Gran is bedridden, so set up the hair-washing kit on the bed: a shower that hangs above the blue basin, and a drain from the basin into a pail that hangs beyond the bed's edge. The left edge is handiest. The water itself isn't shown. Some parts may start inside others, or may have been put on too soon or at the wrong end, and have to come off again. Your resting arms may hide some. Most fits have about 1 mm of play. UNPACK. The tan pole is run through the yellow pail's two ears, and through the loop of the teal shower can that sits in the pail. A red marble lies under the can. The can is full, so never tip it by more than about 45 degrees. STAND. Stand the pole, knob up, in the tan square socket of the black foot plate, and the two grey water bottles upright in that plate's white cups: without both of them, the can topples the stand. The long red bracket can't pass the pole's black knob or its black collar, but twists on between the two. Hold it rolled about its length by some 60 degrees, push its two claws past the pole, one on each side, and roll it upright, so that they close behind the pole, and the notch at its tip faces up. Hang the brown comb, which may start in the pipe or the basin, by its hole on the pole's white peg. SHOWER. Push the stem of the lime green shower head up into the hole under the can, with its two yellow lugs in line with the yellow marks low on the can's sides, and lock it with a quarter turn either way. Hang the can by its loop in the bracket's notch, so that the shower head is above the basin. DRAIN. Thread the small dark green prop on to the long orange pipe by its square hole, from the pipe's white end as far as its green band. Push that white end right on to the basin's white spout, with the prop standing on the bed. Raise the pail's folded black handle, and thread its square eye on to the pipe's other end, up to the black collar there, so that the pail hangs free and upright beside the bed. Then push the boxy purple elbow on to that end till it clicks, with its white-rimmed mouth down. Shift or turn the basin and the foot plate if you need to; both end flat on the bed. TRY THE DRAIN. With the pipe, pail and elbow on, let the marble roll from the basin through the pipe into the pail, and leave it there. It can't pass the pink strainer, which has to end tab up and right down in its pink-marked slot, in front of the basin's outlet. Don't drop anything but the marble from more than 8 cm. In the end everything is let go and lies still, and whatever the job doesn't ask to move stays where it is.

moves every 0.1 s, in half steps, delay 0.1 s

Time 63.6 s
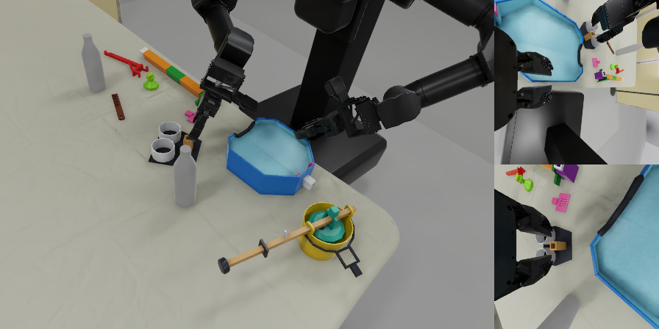C546 R479698467467594503490500400048e491619547 L565691476447571547567500574025e663589455

hold
hold
R494484524497506492500 L475498482500492503540
R487468546494510480500 L451498465502484504540
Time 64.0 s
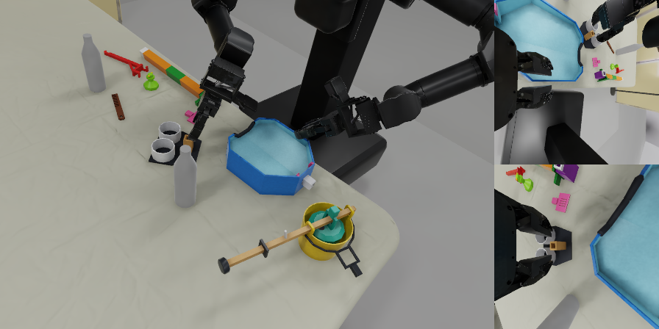C546 R479697468468595503489500401048e490619549 L565691475447571547566500575029e663590456

R486466550494510478500 L443498458500482506540
R493474543491510478500 L442496459500484506531
R496486545492510476500e460492564 L439496457500482506520
R490492551492510476500e461488565 L436496454502480507511
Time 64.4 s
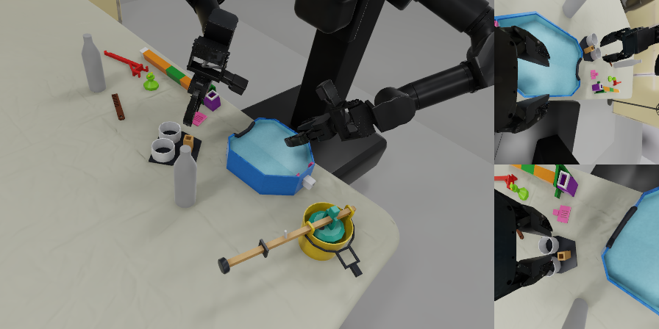C546 R476692478483599501481498402048e481619561 L554690468440569541557501582075e662597457

R491490527495504487500 L459498470502488504505
R494496530494506486500 L459498470502488504500
R497502544494508478500 L448498462500484506500
R483506556494512478500 L439496457502482507500
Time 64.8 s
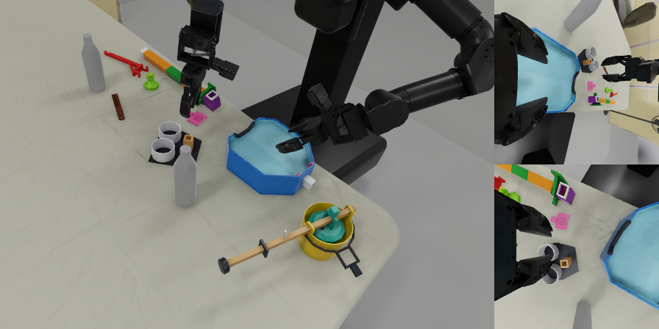C546 R474691486496600497475497403048e476617572 L545690460433566534548502588083e659604460

R487506549492510479500 L439496457502482507500
R490510551494510478500 L438496455502482507500
R488512554492512476500 L438496455502482507500
R485518554492512476500 L436494454502480507500
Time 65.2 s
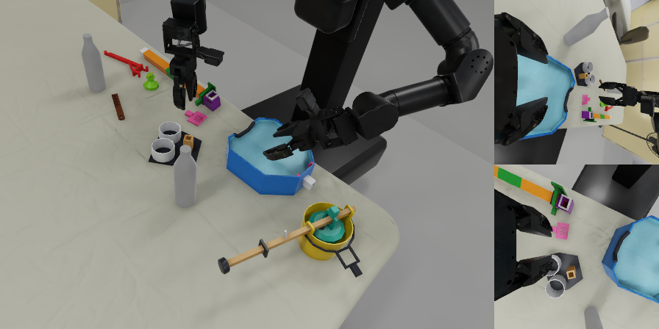C546 R471693497513599492467497406048e474617586 L533690452427563526536503593083e653613462

R486524556494510478500 L436494454502480507500
R485526554494510478500 L438496458502482507500
R485536554494512478500 L438496458502482504500
R483546553495512479500 L438496455502482504500
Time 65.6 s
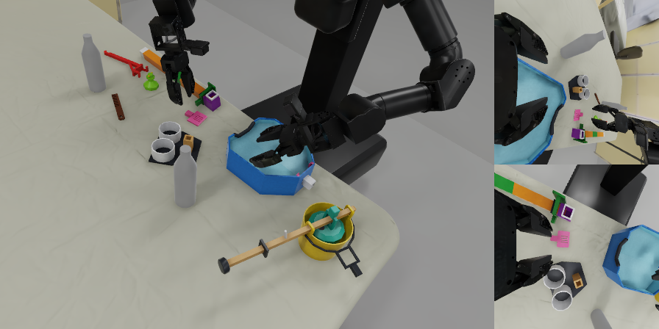C546 R469697507528595485460497408048e474616597 L521689443421560516522503597083e645621464

R485554554498510479500 L436494454502482507500
R490534534498506487500 L438496455502482507500
R493514513 L436496457502482507500
R501500499 L438494458502482507500
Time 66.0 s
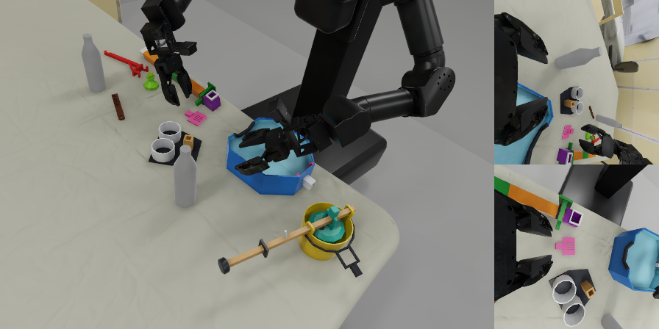C546 R466705515538591481455500411048e475616601 L509688433418556506509502600083e635628465

L441496458500482506500
L441496458500482506500
L442496462503484506500
L458496474502490504500
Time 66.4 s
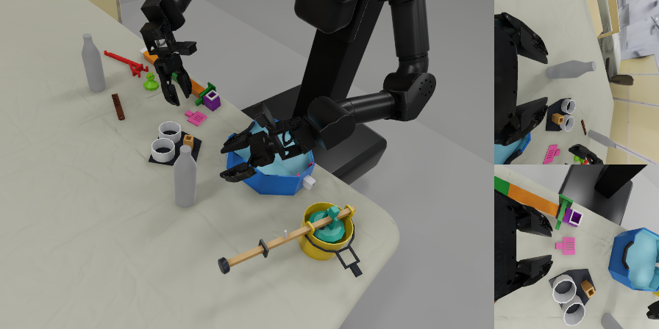C546 R466705515538591481455500411048e475616601 L497688425415553496496502600083e625633466

L467498477500492503500
L470500480500490503500
L471498484500492503500
L477498487501494501500
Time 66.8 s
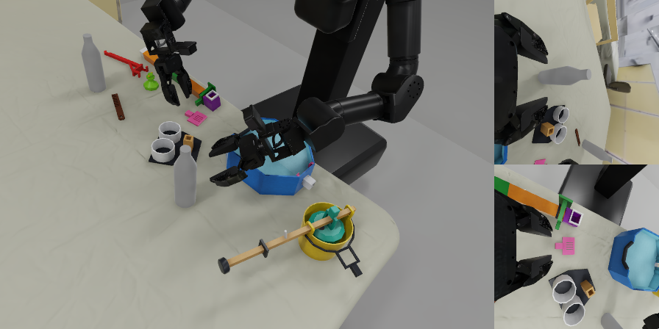C546 R466705515538590481455500411048e475616601 L490688420414551490489501599083e618634467

L483498486
L484498491501496501500
L486500492
L486500492500496503500
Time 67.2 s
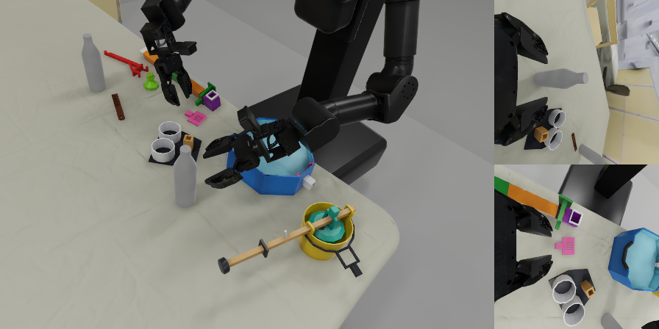C546 R467705515538590481455500411048e475616601 L487687417414550488486500599083e614635467

L484498491
L487500493500496500500
L493498496
hold
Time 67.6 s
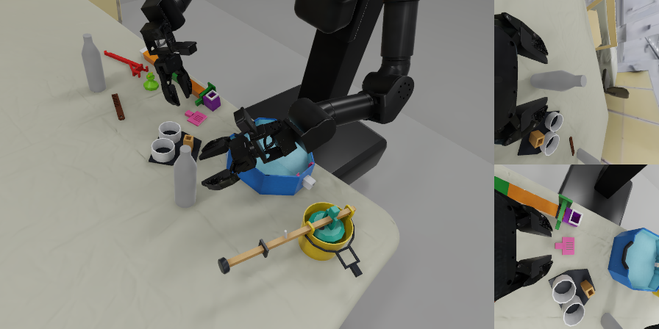C546 R467705515538590481455500411048e475616601 L485687416414550485483500599083e611635467

hold
hold
R507518496 L480510498
R512532493501502501500 L467520497
R514530500 L470518500
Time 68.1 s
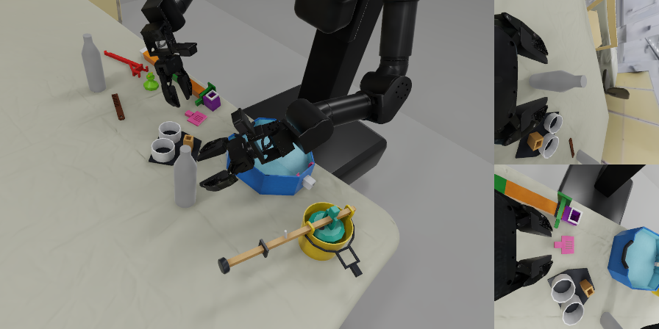C546 R467706514538590480454499411048e476617600 L483689415415550485483500599083e609635467

R511526502 L474514498
R506526500 L477512495
R507524501 L477510498
R504518504 L484508499
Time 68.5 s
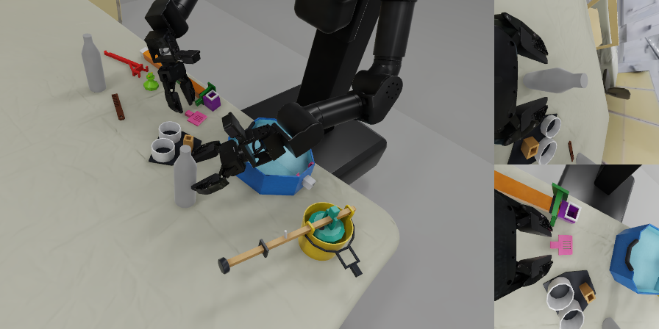C546 R470711513537591480454500411048e477619598 L478692415415550485483500599083e603635467

R503516503 L486506500
R504516501 L487508499
R506516503 L487506499
R506516503 L487508499
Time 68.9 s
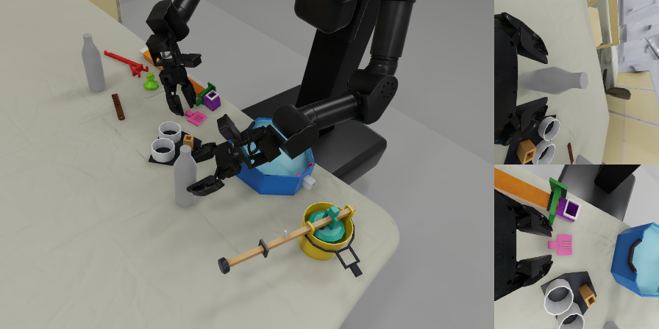C546 R471714512537591480454500411048e478620597 L475693414415550485483500599083e600635466

R503516503 L487506499
R502510504501500499460 L493502502500502500460e495494490
R499504504501500499460 L497500500500502500460e501494490
R497502503501500501460 L501502496500500500460
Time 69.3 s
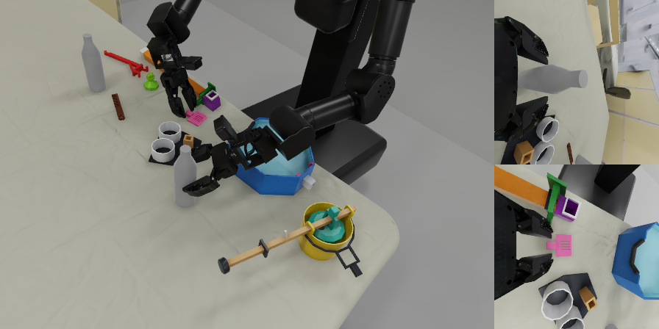C546 R472716512538590480454500411031e478621596 L473694414414550486484500599074e598634466

R499502501501500501478 L501502499500500500460
R499502501501500501479 L501502501500500500460
R497502503500500500479 L500502500500500500460
R497502503500500500479 L500502500500500500460
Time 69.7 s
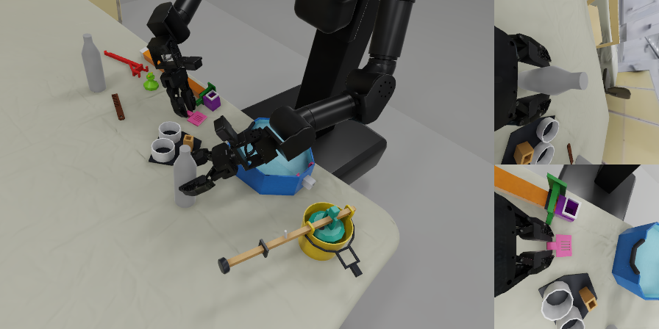C546 R472716512538590481454500411022e478620596 L474694414414549486484500599061e598634465

hold
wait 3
R499476501 L501474501
R499452501 L501448501
R492434482494494503490 L489432512
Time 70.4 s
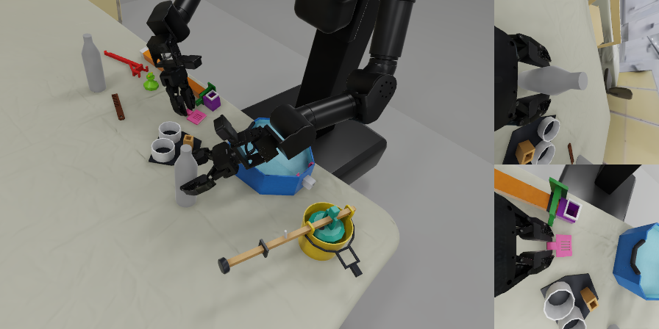C546 R471714514537591482454501411022e478620597 L475693415416552486484500599061e599634465

R485430469490490505490 L472424518496500507490
R473436461486486506490 L465438541499500507490
R468446459485482508490 L461452556
R468456464486484509490 L457458564500502506490
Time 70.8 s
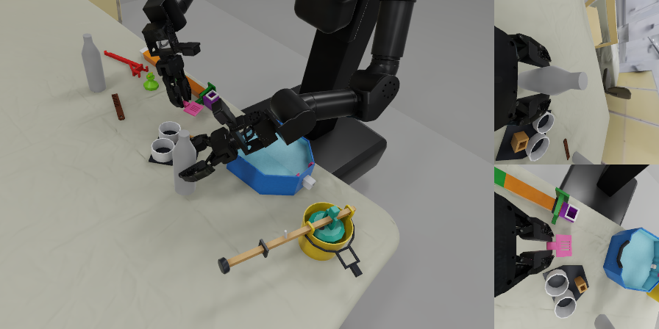C546 R467702509536591479461494408022e475616598 L472685420416552485482500598061e600635466

R478466471488486507490 L455456562499502507490
R488474481489488506490 L458456559497502506490
R492478485490490505490 L457456561e485500505
R491478486490490505490 L457456561500502506490e483500503
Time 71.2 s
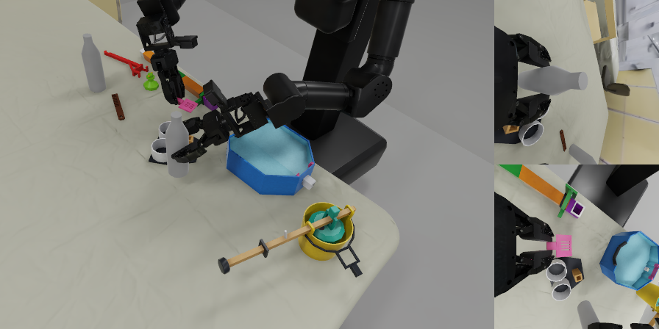C546 R463696505533591476470486406022e473614596 L465681433416552485483500599061e598636470

R490476482489490506490 L455452559499502507490
R490478485492490506490 L455450557499500507490
R492474485488486507490 L454450561499502507490
R494470486485480510490 L454450561499502507490e473496505
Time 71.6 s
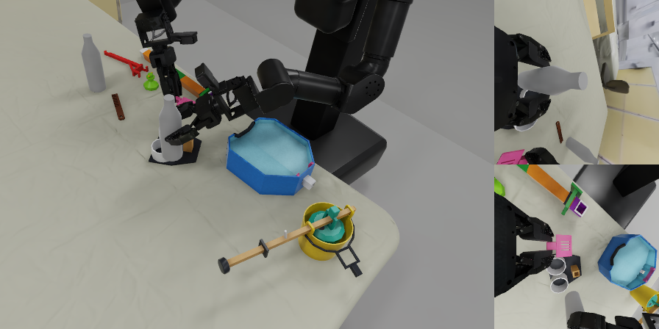C546 R461693502532591472478479405022e472613596 L459678445416552486483500599061e594637473

R495470487485480510490 L455450559499500507490e473494499
R501466487481476512490 L462462549497502506490
R505464491476472514490 L466476539499502507490
R508464494476470514490 L478500518
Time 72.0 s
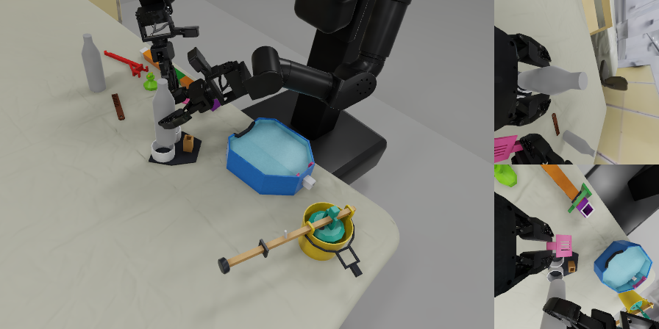C546 R461688501529590466496466406022e470610598 L453674456415552486484500599061e590637474

R513464495478470515490 L486518503e497496489
R517466499478470515490 L493510499e501492479
R520468502475470515490 L493490496
R527474509476470514490e505494530 L486470495497500506490
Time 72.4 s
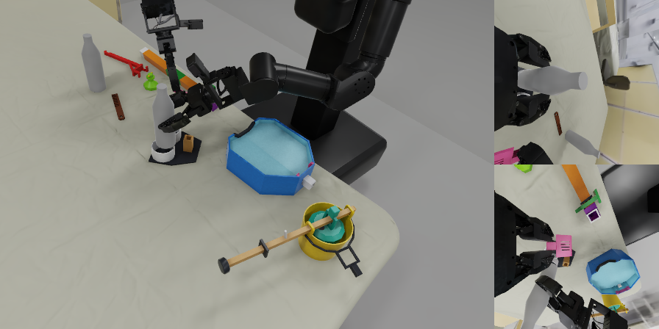C546 R463682501527587458520452414022e469607603 L453680458416552486484500599061e590636474

R534476513476468514490e507496531 L489474495
R542478517476468514490 L490476496e499490480
R543482524478470515490 L489474498500500506490e498490476
R555490532478470512490 L491480495
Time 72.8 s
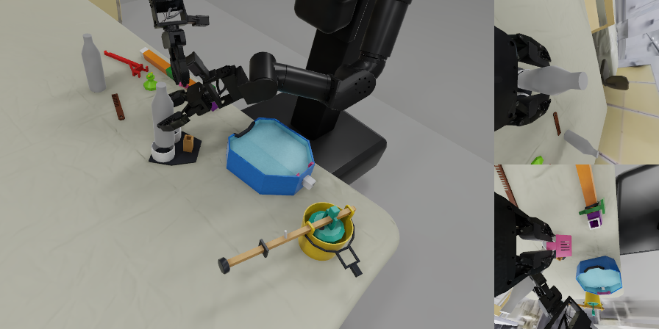C546 R468679504527582450543443430022e470605610 L452678458415551486483500599061e590636472

R561494535479474511490 L496490499
R548496528488482507490 L497496500
R540498521492486503490 L497496500
R533498517492490503490 Le501490479
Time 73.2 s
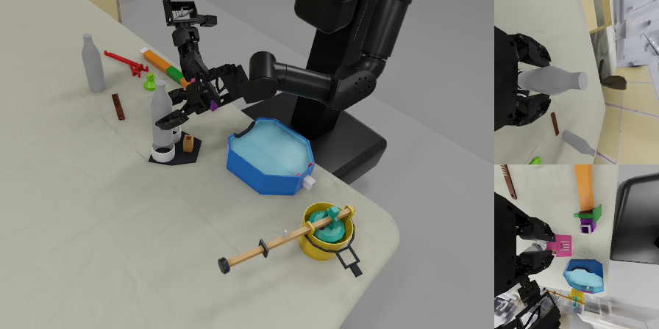C546 R477679511529578445558440445022e473601619 L451677458414550486484500599061e589635470

R532502519494492503490 Le501488476
R530500515494492503490 L501502496
R523498511494494503490 L501504499
R519498509496494502490
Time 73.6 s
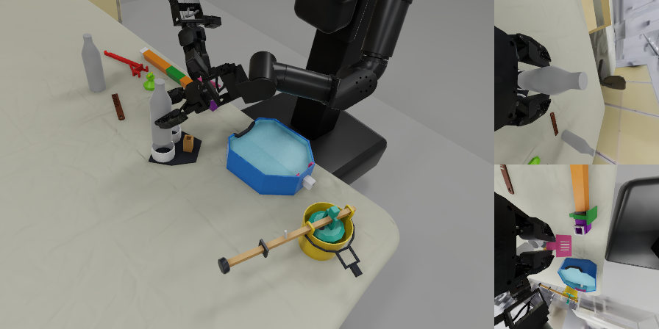C546 R482680514530577444562439450022e474599623 L451676458414550486484500599061e589634468

R517498508497494500490
R516498507497496500490
R516498507496496502490 Le501490482
R516498507 Le501490482
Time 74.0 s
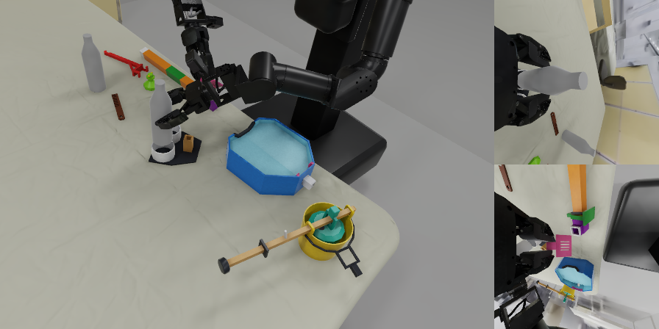C546 R484680516531576443564439453022e474598625 L451677458414550486483500599061e589634468

R513496504
R507494498
R503494497
R503494497
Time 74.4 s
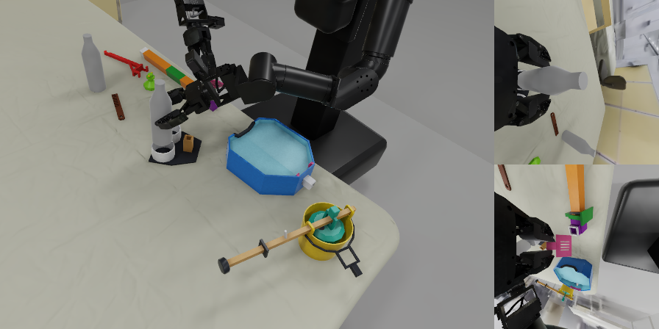C546 R486680517531576443565439454022e475597626 L451677458414550486484500599061e589633466

R503496497
R503496497
R504496498
R504496498
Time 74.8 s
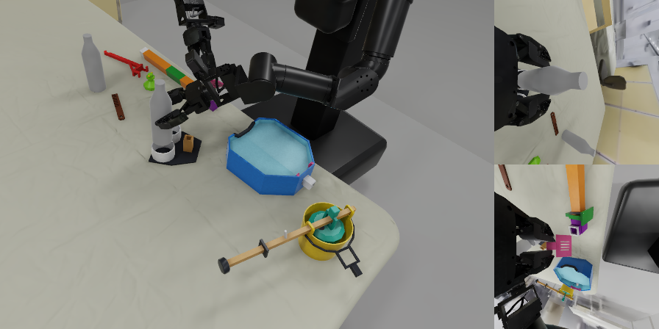C546 R486680517531576443565439454022e475597626 L451677458414550486483500599061e589632466

hold
hold
hold
L501512499
L501526499
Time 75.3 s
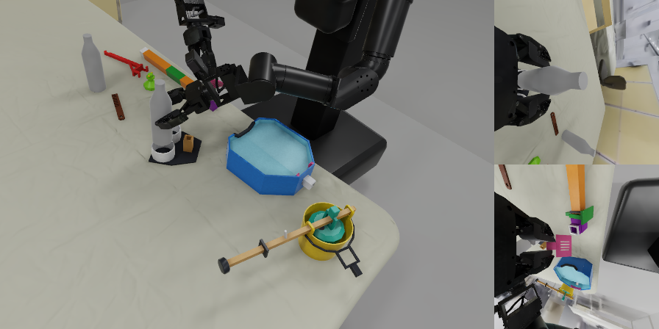C546 R486680517531576442565439455022e475597626 L451677458414550486483500599061e589632466

L503524500
L503522506
L499520507
L500518506
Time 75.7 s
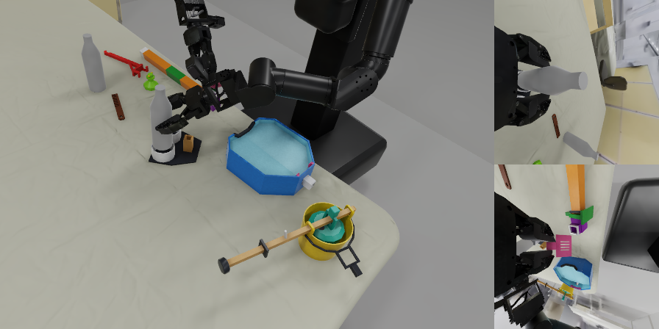C546 R486680517531576442565439455022e475597627 L451681456414549485483500599061e589633466

L502518507e500496494
L499514507e498496493
L501514501
L501512499
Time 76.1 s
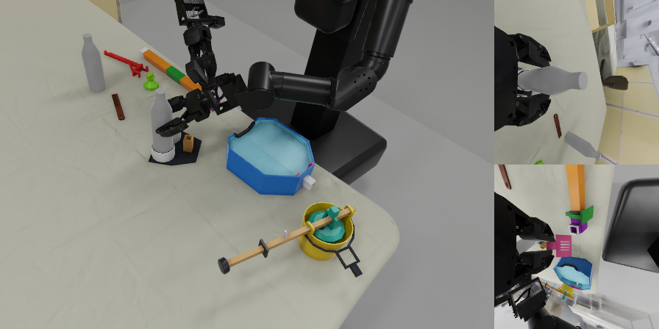C546 R486680517531576442565439455022e475597627 L451684457414550486483500599061e589632466

L500514500
L500514503
L500508503
L500504506
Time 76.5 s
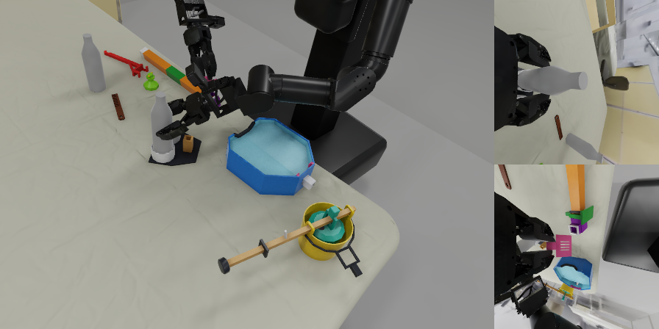C546 R486680517531576442565439455022e475597627 L451686457414550485483500599061e589633466

L500502506
L500502506
L500502506
L500502506
L499502504
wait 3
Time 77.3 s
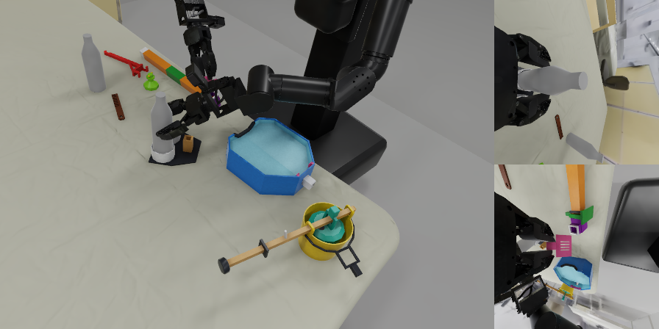C546 R486680517531576442565439455022e475597627 L451686457414550486483500599061e589633466

L500510500
L500518500
L501520501
L501512501
L500510500
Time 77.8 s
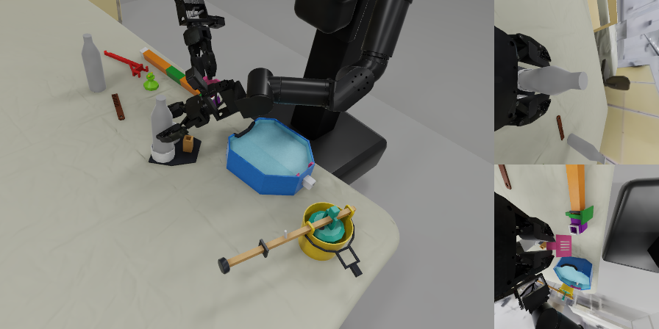C546 R486680517531576442565439455022e475597627 L451689457414550486483500599061e588633467

L500512500
L501516501
L501514501e496494493
L500508500e495494490
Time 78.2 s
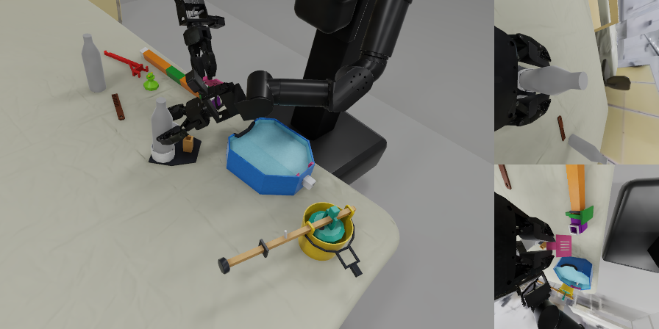C546 R486680517531576442565439455022e475597627 L451692457414550486483500599061e588633468

L500504497
L501502496
L501502496
L501502496
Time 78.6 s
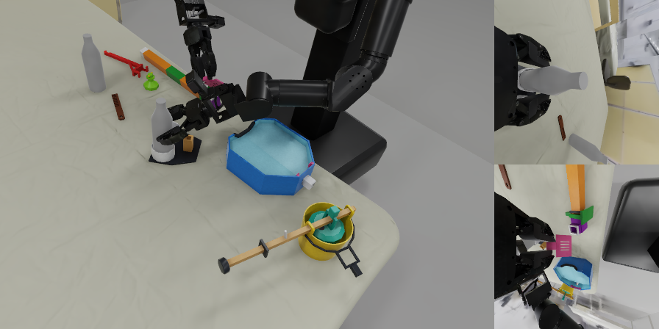C546 R486680517531576442565439455022e475597627 L451692458414549486484500599061e587633467

L501502496
L501502496
L501502496
L501502496
L501502496
hold
L501500499500500500520
L501500499500500500520
L501502499500500500518
L504508504500500497510
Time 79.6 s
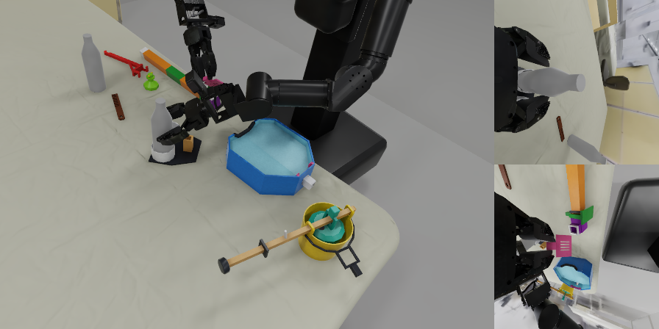C546 R486680517531576442565439455022e475597627 L450691457414549485483500599074e587632467

L506510505
L503506506
L502504507
L502502504
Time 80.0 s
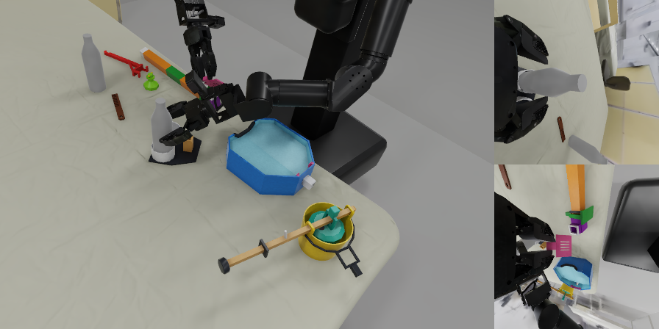C546 R486680517531576442565439455022e475597627 L451692457414549485483500599081e588632466

L521490506
L540478507
L545478504
L540480504
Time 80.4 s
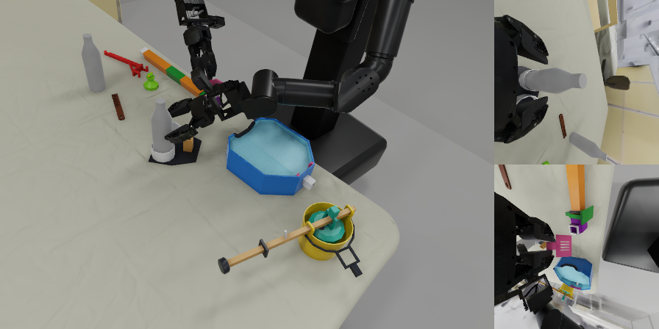C546 R486680517531576442565439455022e475597627 L456689458414550486483500599081e592633465

L533482503
L517490499
L514492500
L516490501
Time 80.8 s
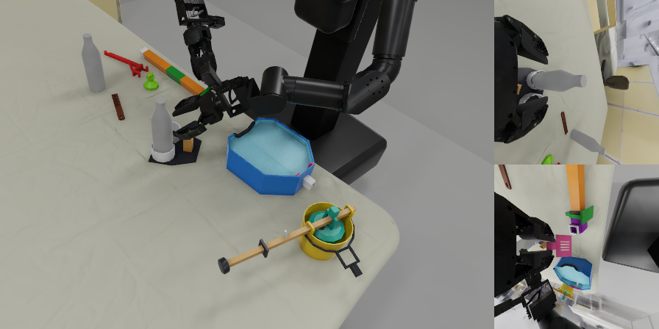C546 R486680517531576442565439455022e475597627 L461686459414550486484500599081e599633463

L516492498
L514494497
L514494497
L514494500
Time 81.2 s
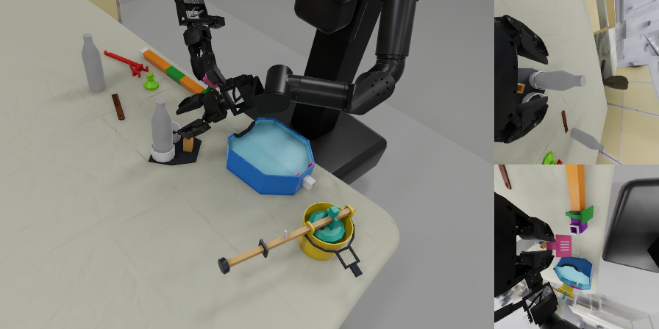C546 R486680517531576442565439455022e475597627 L464684460414550486484500599081e601633462

L514492500
L510494498
L504498496
hold
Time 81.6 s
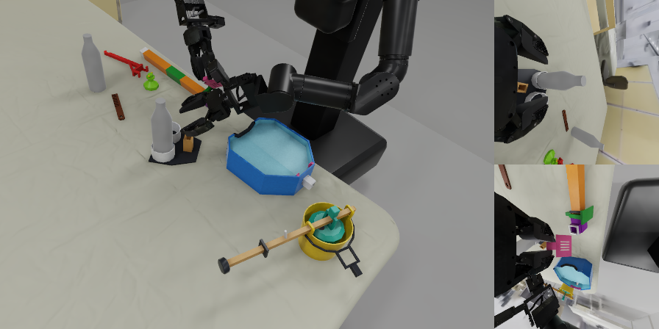C546 R486680517531576442565439455022e475597627 L466683460414550486484500599081e604632461

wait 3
L528496505
L557492515
L572494523
L547498517
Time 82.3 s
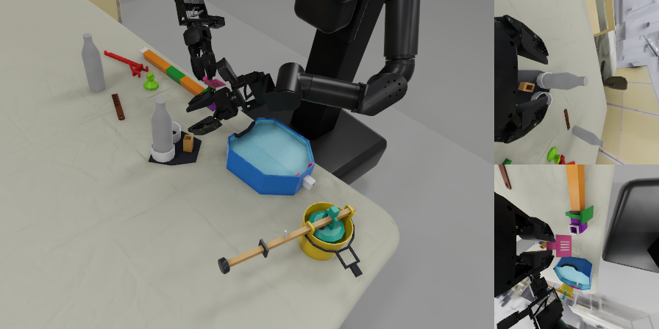C546 R486680517531576442565439455022e475597627 L473682462414550485483500599081e610632461

L547496514
L560490515
L571494520
L546498515
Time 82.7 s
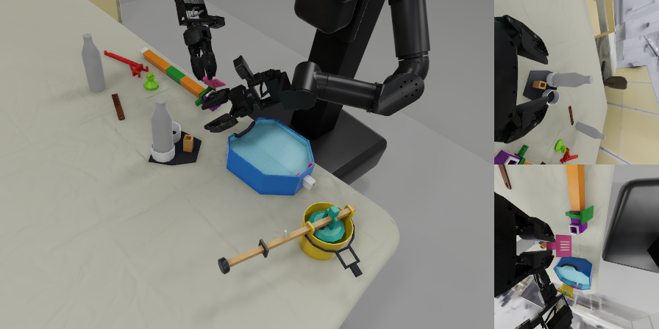C546 R486680517531576442565439455022e475597627 L485681465414550485483500599081e621630460

L547498511
L560494509
L573500513e568476506
L550500511e547486508
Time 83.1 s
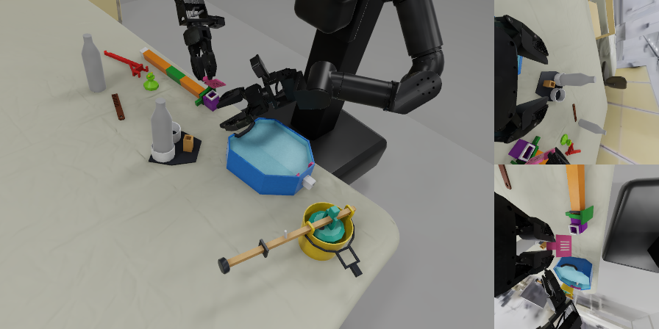C546 R486680517531576442565439455022e475597626 L496680467414549485483500599081e631626459

R518498481494492503490 L550500508
R537496463490486507490 L561498505
R549490453488482507490 L575504507
R533492468490488505490 L554504507
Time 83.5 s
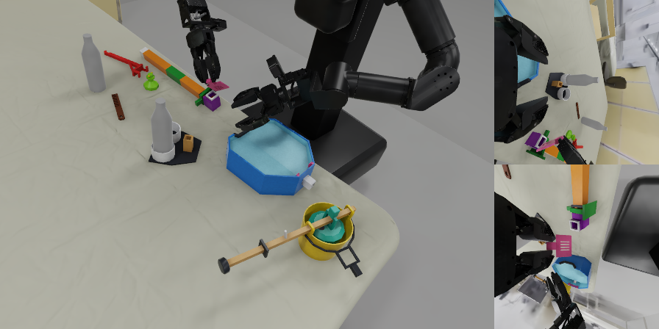C546 R490679512532574441570440462022e475600624 L508680468414549485483500599081e641620459

R536492465489488506490 L553504505
R544494456488484510490 L562502504500498500500
R556490449485480508490 L575508505501496499500
R534492466490486505490 L551506504
